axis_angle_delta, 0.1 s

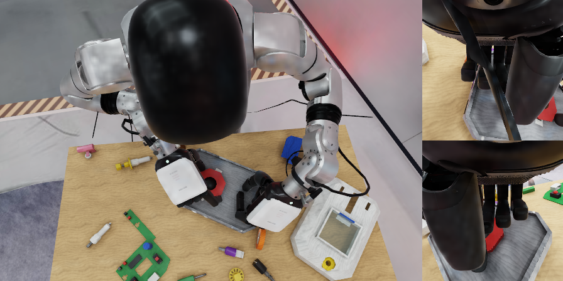R 132 12 241, -17 47 -86, 96 29 -3, 74, tips 9 63 197, -10 196 196, -14 78 131, -32 80 122, -51 87 115. L 167 95 241, -69 -46 -56, -70 60 38, 4, tips -58 -107 197, -68 -151 184, -50 -79 119, -66 -79 108, -83 -84 96. Camera 295 -6 895, -39 5 -92, 13 99 0

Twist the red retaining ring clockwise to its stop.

right position: 0.0 0.0 -0.1; rotation: 0.00 0.03 -1.00 0.8; gripper: 5.8; thumb: 0.0 -0.1 -0.1; ring: 0.0 0.0 0.0
left position: -0.9 0.5 -0.6; rotation: 0.51 0.83 0.21 2.4; gripper: 0.4; thumb: 0.0 0.1 0.0; index: 0.0 0.0 0.0; little: 0.0 0.0 0.0
